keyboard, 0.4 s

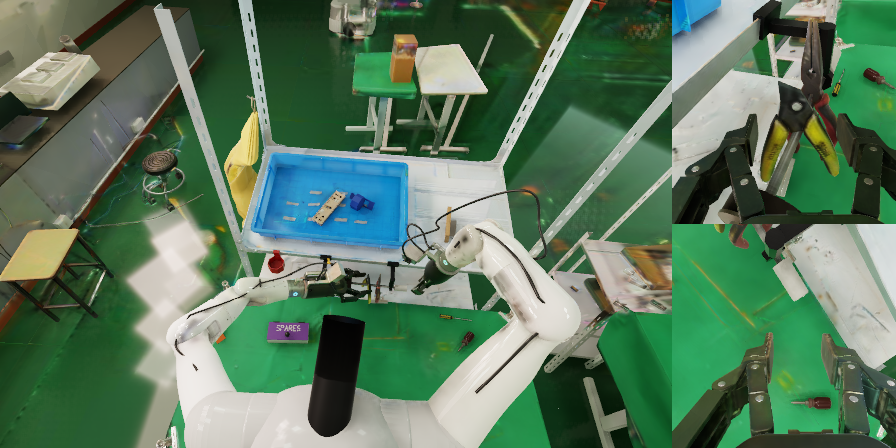R 298 985 573, -10 96 25, 62 -14 77, 39. L 136 1057 625, 91 31 27, 27 5 -96, 63. Camera 1281, 2 76 65, 100 -3 0

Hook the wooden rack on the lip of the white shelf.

R> d53 r39 w79 i11 e29 L> r32 s2 z2
